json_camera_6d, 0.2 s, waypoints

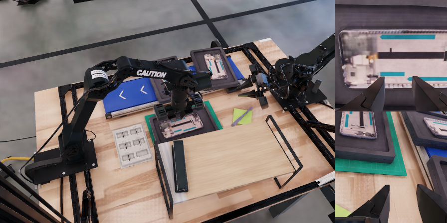R 292 -78 1049, -89 27 36, -16 -93 33, 23. L 41 28 996, 0 60 80, 95 -25 19, 23. Camera 894, 0 -60 -80
{"right": {"position": [0.292, -0.078, 1.049], "rotation": [-0.426, -0.235, -0.874, -0.155, -0.932, 0.327], "gripper": 0.023}, "left": {"position": [0.041, 0.028, 0.996], "rotation": [-0.315, -0.758, 0.571, 0.949, -0.250, 0.193], "gripper": 0.023}}

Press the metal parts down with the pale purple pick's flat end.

{"right": {"position": [0.292, -0.078, 1.050], "rotation": [-0.424, -0.237, -0.874, -0.154, -0.932, 0.328], "gripper": 0.022}, "left": {"position": [0.000, 0.042, 0.988], "rotation": [-0.316, -0.759, 0.569, 0.949, -0.248, 0.196], "gripper": 0.024}}
